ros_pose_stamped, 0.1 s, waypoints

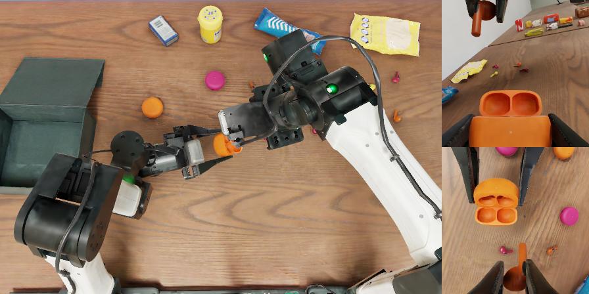R 313 -36 221, 20 37 -91, 92 26 31, 16. L 299 20 146, 23 -97 -1, -94 -22 -25, 49. Camera 31 31 906, 33 -1 -94, -1 -100 1
right_pose: {position: {x: 0.3131, y: -0.0360, z: 0.2214}, orientation: {x: -0.570, y: -0.793, z: -0.214, w: 0.027}}
right_gripper: {position: 0.0155}
left_pose: {position: {x: 0.2990, y: 0.0204, z: 0.1463}, orientation: {x: 0.499, y: -0.506, z: 0.602, w: 0.364}}
left_gripper: {position: 0.0489}

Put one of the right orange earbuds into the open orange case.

right_pose: {position: {x: 0.3036, y: -0.0270, z: 0.1970}, orientation: {x: -0.552, y: -0.809, z: -0.203, w: 0.026}}
right_gripper: {position: 0.0099}
left_pose: {position: {x: 0.2989, y: 0.0209, z: 0.1457}, orientation: {x: 0.497, y: -0.505, z: 0.605, w: 0.363}}
left_gripper: {position: 0.0378}
